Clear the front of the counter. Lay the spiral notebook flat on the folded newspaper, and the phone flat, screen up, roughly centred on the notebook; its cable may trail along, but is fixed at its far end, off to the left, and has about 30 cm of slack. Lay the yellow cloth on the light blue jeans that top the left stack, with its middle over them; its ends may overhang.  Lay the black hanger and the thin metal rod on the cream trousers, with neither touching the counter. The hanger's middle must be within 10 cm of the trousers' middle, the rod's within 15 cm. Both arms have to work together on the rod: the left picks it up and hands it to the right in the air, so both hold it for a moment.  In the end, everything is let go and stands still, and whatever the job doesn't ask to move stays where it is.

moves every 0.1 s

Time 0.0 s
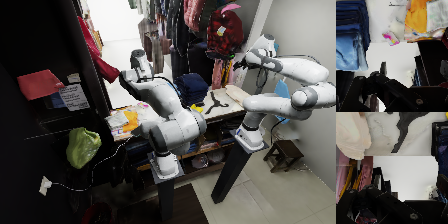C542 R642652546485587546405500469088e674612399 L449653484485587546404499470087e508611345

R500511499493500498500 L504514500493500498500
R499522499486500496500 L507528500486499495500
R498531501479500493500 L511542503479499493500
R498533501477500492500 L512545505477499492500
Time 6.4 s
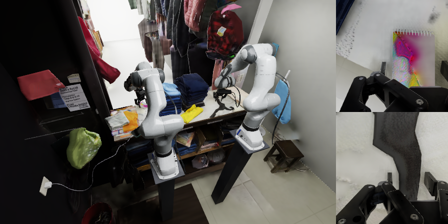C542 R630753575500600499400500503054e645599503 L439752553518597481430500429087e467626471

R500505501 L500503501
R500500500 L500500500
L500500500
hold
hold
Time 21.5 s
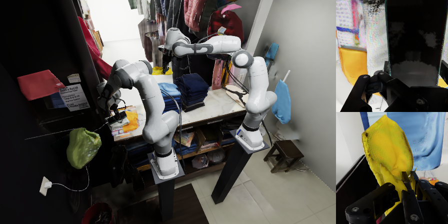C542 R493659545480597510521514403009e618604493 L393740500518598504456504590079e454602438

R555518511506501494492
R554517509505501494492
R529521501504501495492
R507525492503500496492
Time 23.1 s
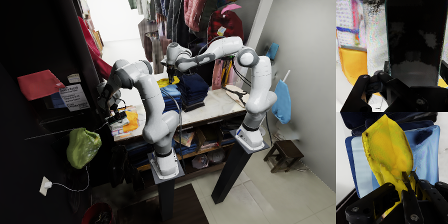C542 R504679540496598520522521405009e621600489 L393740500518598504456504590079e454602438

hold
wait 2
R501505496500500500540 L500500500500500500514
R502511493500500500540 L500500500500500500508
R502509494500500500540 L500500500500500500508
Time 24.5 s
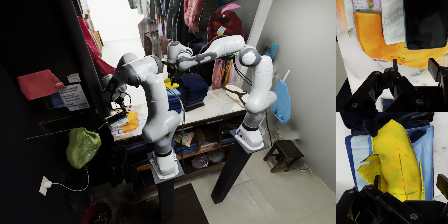C542 R506673536495598520522521405088e624596485 L414725500522597506462503593049e467592428

R525466471495498501500 L561510505504504498460
R541486461492497502500 L553519504503504498469
R550498456491496503500 L544531503503503498479
R554509453491496504500 L525541503502502499489
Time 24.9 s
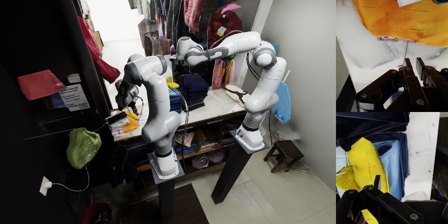C542 R522668520492599509526511404088e637588468 L434734501525597508467501595013e472590428

R552508453491496505500 L512540504
R546523458491496506460 L502529503
R539538465491496507460 L501521503
R522559481493498508460 L500508503
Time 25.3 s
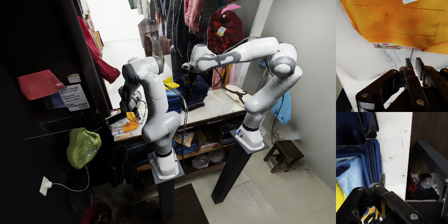C542 R540679504484599496531501405069e648585447 L436745501524597508468500595012e467594435

R508564492496499508460 L500503503
R499558500498500506471 L500500502
R497549501498500505481
R496531501499499504492
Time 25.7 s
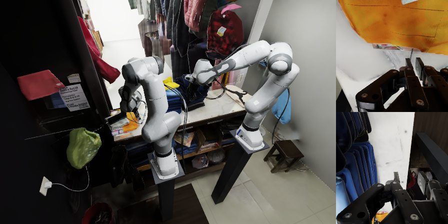C542 R540701504476597492531500405034e646585452 L436745502524597508468500595012e467595435

R497524500499499503500
R499511499
R499503498
R499499499
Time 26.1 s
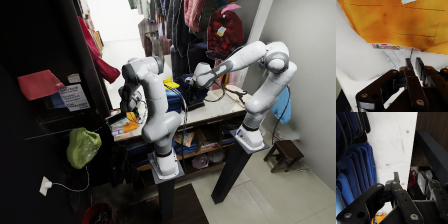C542 R540706504475596492531500405035e644585456 L436745502525597508468500595012e467595435

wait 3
L501503501
L501506501500501500500
L501505501
L501505501
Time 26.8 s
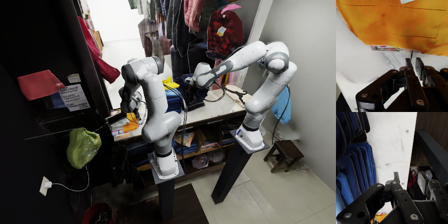C542 R540706504475596491532500405035e644585455 L437747502525597508469500595012e466596437

L502504501500501500500
L502505500
L501505501
L501505501500501500500
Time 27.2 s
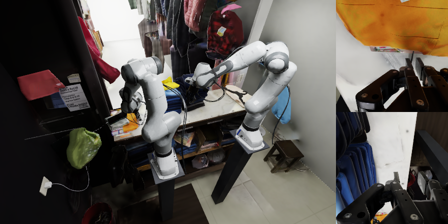C542 R540706504475596491532500405035e644585456 L438749502525596508470500595012e465596438

L502504501
L500503500
L500502500
L500502500
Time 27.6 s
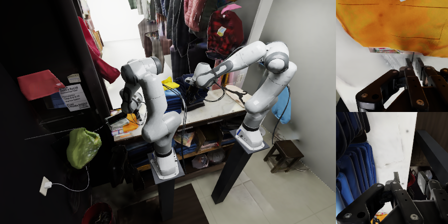C542 R540706504475596491532500405035e644585456 L438750503525596508470500595012e464597439

L500503500
L500503500
L500503500
L500504500
L500500500
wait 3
L500501500
L500502500
L500502500500500500487
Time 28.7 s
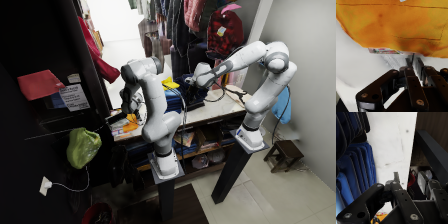C542 R540706504475596491532500405035e644585456 L438751503525596508470500595011e464597439

L500502500500500500487
L500502499500500500491
L500499498
L500499499
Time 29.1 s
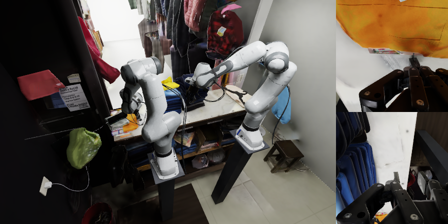C542 R540706504475596491532500405035e644585456 L438751503525596508470500595001e465596438

L500499499
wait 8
L503486493
L506472487
L515463470501500496499
L522466457501499493499
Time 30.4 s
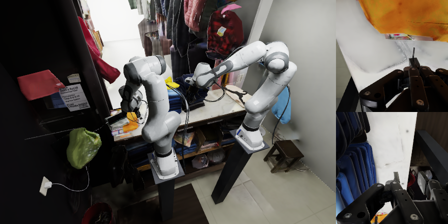C542 R540706504475596491532500405035e644585456 L442740494529595508470501595001e473590428

L532473450503499491499
L538474453503500492499
L553479473503500493499
L561484491502499494499
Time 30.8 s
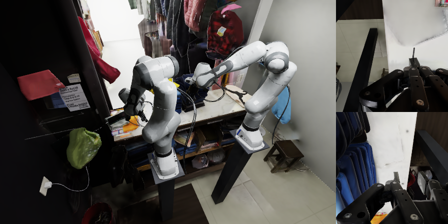C542 R540706504475596491532500405035e644585456 L460730479540591512470501595001e487585411

L568491512502499496499
L566494519501499497499
L564495524501499498499
L564496524501500498499
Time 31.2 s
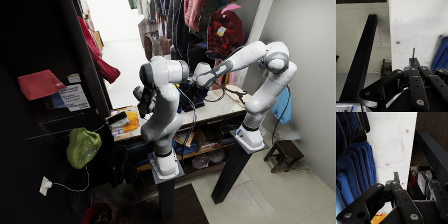C542 R540706504475596491532500405035e643585456 L487727486544589513470501595001e495584405

R491509497 L562496522501499498499
R482518494 L562496521501499497499
R475524493 L553496520
R477523495 L545498518501499498499
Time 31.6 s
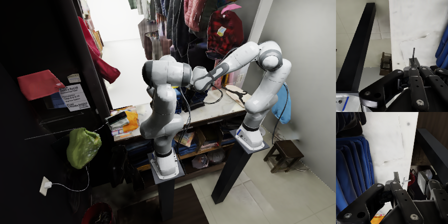C542 R533713501474596491532499405035e638587464 L511725494547587514470500595001e498584405

R482516496 L531499513
R487512496 L524499509
R494505498 L511499505
R498501500 L504500503
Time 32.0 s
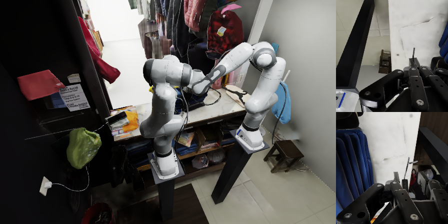C542 R528717500475596491532499405035e634588471 L519724496547587515469500595001e498585407

L499501501
hold
hold
hold
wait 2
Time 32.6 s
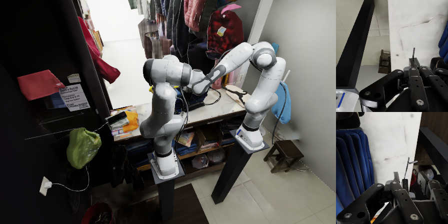C542 R528717500474596491532500405035e634589471 L519725497548587515469500595001e498585407

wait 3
R498510498500501500500
R495520497
R493524497500501501500
R493520500
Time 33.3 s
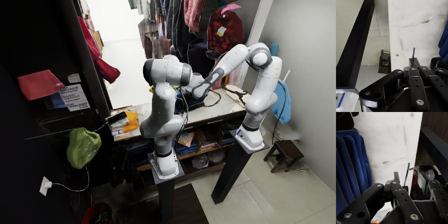C542 R527724499474596491530500405035e631591476 L519725497547587515469500595001e498585407

R496508500
R497502499
R498499500501501500466
R499500501501501500466
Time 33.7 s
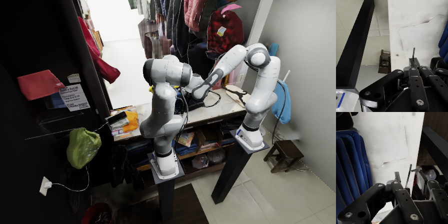C542 R526725499474596492530500405026e629591477 L519725497547587515469500595001e498585407

R499500500500500500468
R500500501500500501479
R500500500500500500490
hold
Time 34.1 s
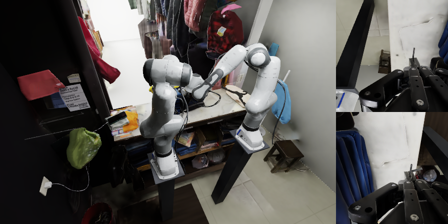C542 R527725499474596493530501405001e629591477 L519725497547587515469500595001e498585407

hold
hold
hold
L500500501500500500539
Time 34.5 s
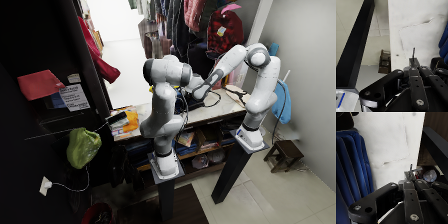C542 R526725499474596493530501405001e629591477 L519725497547587515469500595002e498585407

L500500501500500500539
L500500501500500500535
R501501503 L500501499500500500526
R519500509 L491485496500500500516
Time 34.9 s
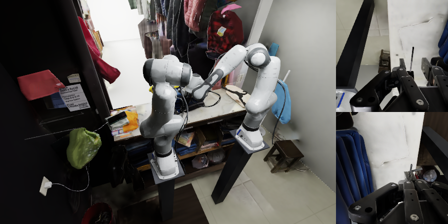C542 R527725499474596493530500404001e630591476 L519724497547587515469500595036e499585405

R535500514 L482470493500499500507
R557498521 L465455487497494502540
R564497522 L455454482495489504540
R569497523 L446460480493483506540
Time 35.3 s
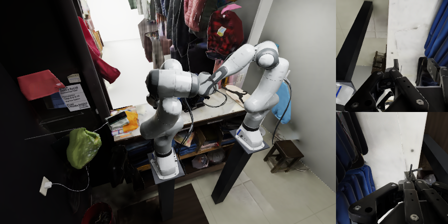C542 R550725508475596493530501404001e639587466 L504708493542589518457502590056e506588385

R567497524 L443464479493479506536
R566498524 L443465481493476506527
R567499525 L445461484494474506517
R568499525499501501499 L452456489496472504508
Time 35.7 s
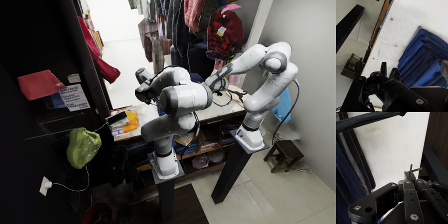C542 R577724518474596493529500404001e646585454 L480692487527593524426504568087e519596372

R566498524500503501499 L458453493498470503500
R567499525500505501499 L466451497500469502500e536521495
R566500524500506501499 L470451500502469502500e535520500
R567501525500509501499 L476452502503470501500
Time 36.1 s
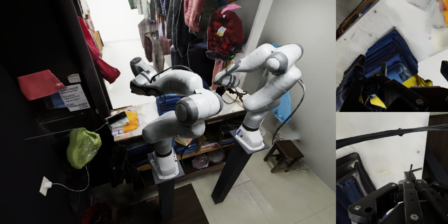C542 R605724529472596495520501402001e651585450 L465671487512593535404501528087e532604370

R567501526500511501499 L478453503504471501500
R567503526500513501499 L482459504503475500500
R566503526500514501499 L485465503502478501500
R566504527501517501499 L489477501501484500500
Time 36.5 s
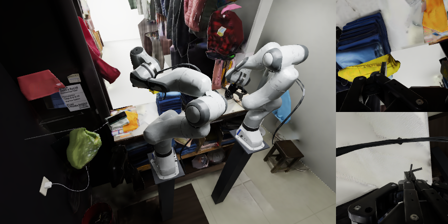C542 R633725540471596501499501400001e654584453 L458655489498591542400501493087e540608373

R565504528501519501499 L492482500501489501500
R565505528501520501499 L497493499500495500500
R565505528500520502499 L499498499
R565506528500521502499 L501502499
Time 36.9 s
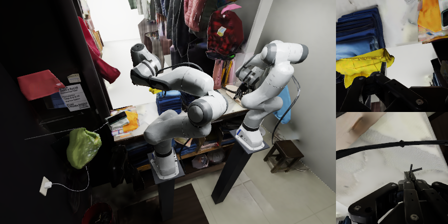C542 R660727551470595511469501405001e658584463 L456652489495590542401501487087e542609375

R565505528500521502499
R564505529501521501499
R565505529501521501499
R565505529501521502499
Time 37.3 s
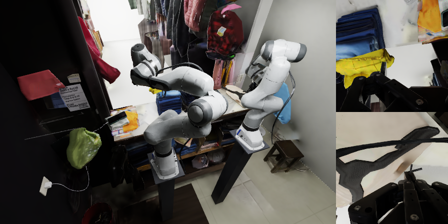C542 R688729562474594521440501420001e664587476 L456652489495591542401501486087e542609375

R565505529500521502499
R559511527500520502499
R553518525500518502499
R529531514501510501499
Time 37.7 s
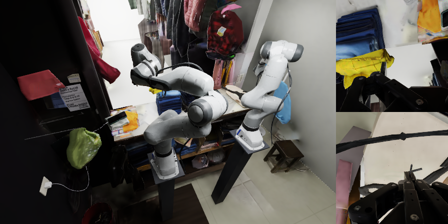C542 R711735572478594527421499438001e672592490 L456652489495591542401500486087e542609375

R511537506
R497531501
R500520502
R502506502
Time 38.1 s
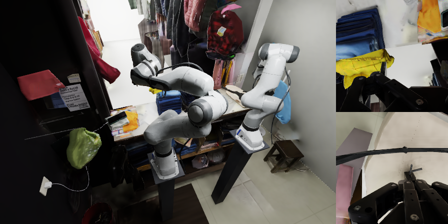C542 R712746573478594528421500439001e675598499 L456652489495591542401500486087e542609375

R502502500
hold
hold
hold
R500500500500500500523
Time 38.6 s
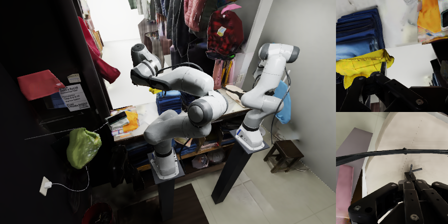C542 R712746573478593528421500439003e676598499 L456652489495591542401500486087e542609375

R500500500500500500523
R500500500500500500520
R500500500500500500510
hold
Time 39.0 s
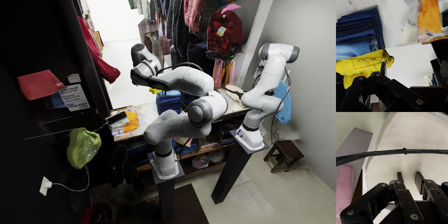C542 R712746573478593528421500439024e676598498 L456652489495591542401500486087e542609375

hold
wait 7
R503484495500500500540
R507468490500500500540
R511447483500500500540
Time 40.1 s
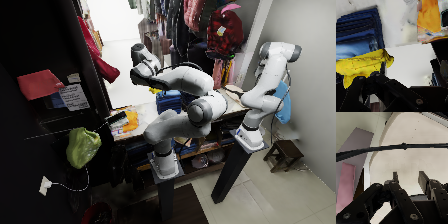C542 R714740572479594529421501439037e675595495 L456652489495591542401500486087e542609375

R511441480499500501540
R510448482499500501540
R508456485499500501531
R506471489499500500522
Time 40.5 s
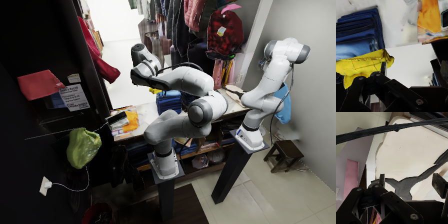C542 R719717565478593529421500439081e670587475 L456652489495591542401500486087e542609375

R504478491499500500512
R501490495
R500498497
hold
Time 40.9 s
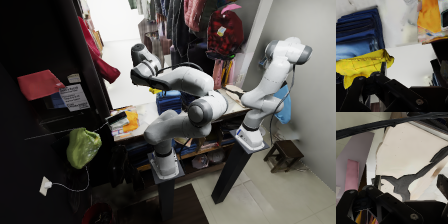C542 R720713563478594528421500439088e668586471 L456652489495591542401500486087e542609375

hold
hold
hold
hold
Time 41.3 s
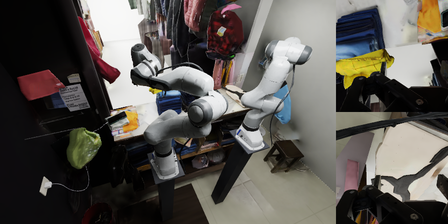C542 R720713563478594528421500439088e668586471 L456652489495591542401500486087e542609375

hold
hold
hold
hold
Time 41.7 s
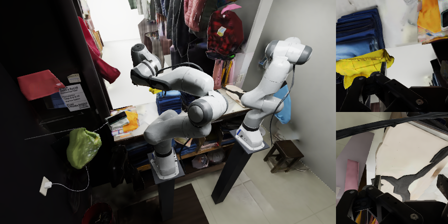C542 R720713563478594528421500439088e668586471 L456652489495591542401500486087e542609375

hold
hold
hold
hold
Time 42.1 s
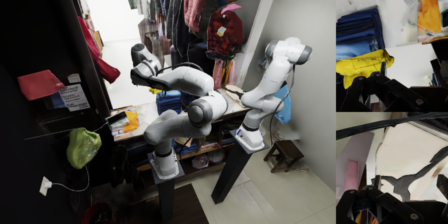C542 R720713563478594528421500439088e668586471 L456652489495591542401500486087e542609375

done
